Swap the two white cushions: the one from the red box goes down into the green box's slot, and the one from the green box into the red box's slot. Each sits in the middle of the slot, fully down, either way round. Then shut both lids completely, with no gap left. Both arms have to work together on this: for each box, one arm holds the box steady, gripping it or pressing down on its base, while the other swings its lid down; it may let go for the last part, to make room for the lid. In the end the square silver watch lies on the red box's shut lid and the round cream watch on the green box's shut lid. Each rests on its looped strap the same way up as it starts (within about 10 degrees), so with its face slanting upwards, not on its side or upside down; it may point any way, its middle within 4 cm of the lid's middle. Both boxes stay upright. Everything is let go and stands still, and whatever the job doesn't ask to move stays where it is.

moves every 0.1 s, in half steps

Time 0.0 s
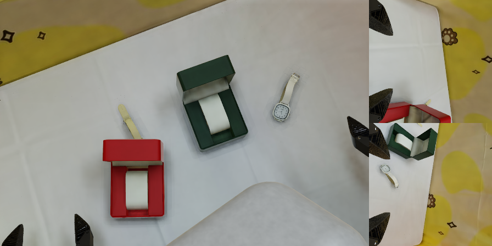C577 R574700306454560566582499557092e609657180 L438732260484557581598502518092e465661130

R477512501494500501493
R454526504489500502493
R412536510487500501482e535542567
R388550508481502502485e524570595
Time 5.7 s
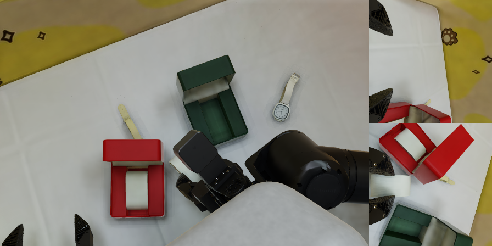C577 R502736280466587535570499571035e606678261 L438732260484557581598502518092e465661130

R492552480499488504490
R502548490
R503530497
R503518497
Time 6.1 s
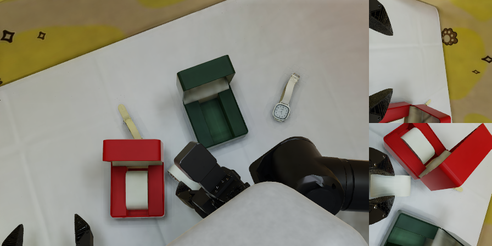C577 R502744278464587534568499573035e607678260 L438732260484557581598502518092e465661130

R500506500500500500529
R500502500500500500529
R500500500500500500522
R500500500500500500509
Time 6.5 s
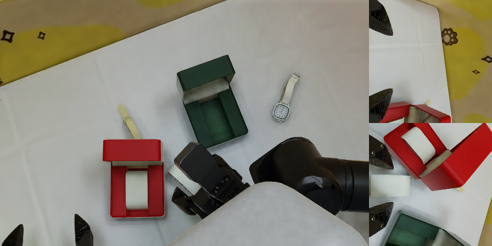C577 R502745278464587534568499573062e606678260 L438732260484557581598502518092e465661130

R498482500
R494464499497502497500
R478464499488508491500
R464474496481514486500
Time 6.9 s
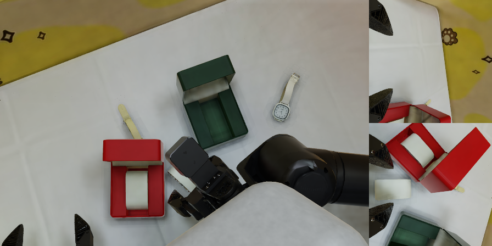C577 R501740276471592528571501570063e600679263 L438732260484557581598502518092e465661130

R454482496474520480500e398520543
R448484493470524479500
R449488497477532483495
R466494507487534483495e423418618
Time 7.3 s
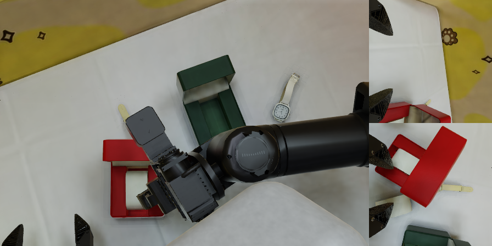C577 R491737273488599511586505551061e582674281 L438732260484557581598502518092e465661130

R468498497488536487494
R467498499492540490500
R464492488495544493500e428456540
R460486485499544496500e419452536
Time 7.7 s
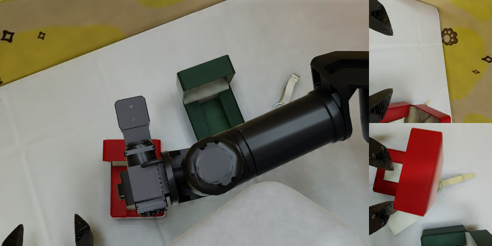C577 R483736272497600507598501519056e568665291 L438732260484557581598502518092e465661130

R463484484501536496500
R467484483501532496500
R482492490500516498500
R494498499
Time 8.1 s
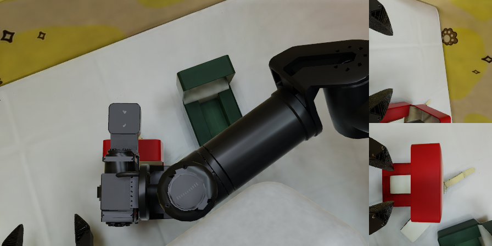C577 R478734269500600507600500501056e556660293 L438732260484557581598502518092e465661130

hold
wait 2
R497520505504500501500
R496540509506498499500
R501548504
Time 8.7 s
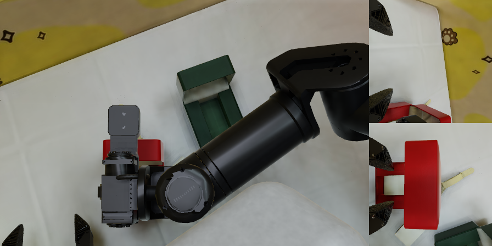C577 R478739270500600509600500501056e556660293 L438732260484557581598502518092e465661130

R500544502e485490503
R500528500e483480511
R501510504
R500502502502500500466
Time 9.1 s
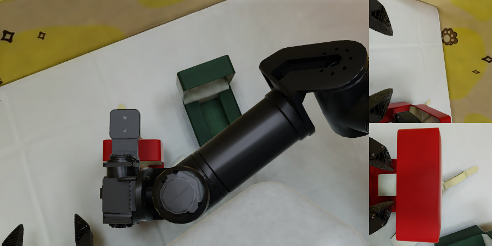C577 R478744270501600510600499502052e554659293 L438732260484557581598502518092e465661130

R500502500502500500466
R496500499502500502475
R498498500502500502489
R502498500500500500491
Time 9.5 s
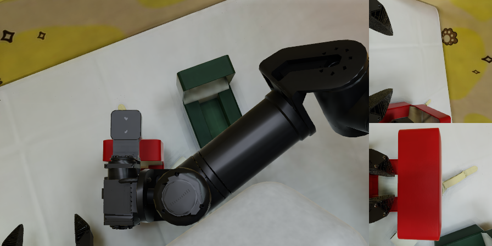C577 R478744270500599510600500501032e554659294 L438732260484557581598502518092e465661130

R502498500500500500491
R500498500500500500491
R500476500
R500452500
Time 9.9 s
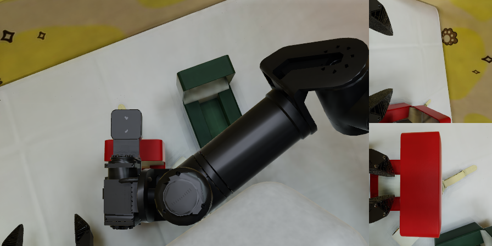C577 R479741270501599510600499502032e554657294 L438732260484557581598502518092e465661130

R497434497e486452526
R495428495e482442527
R494452501
R496484499
